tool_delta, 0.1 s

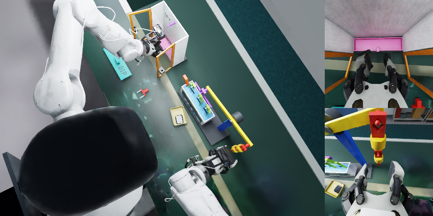R 277 1004 47, 80 34 49, 52 1 -86, 62. L -14 1150 598, 61 70 37, 52 1 -86, 33. Camera 1213, 0 97 23, 100 0 0

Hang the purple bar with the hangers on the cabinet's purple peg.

R493516469500499499529 L483500468500499499501
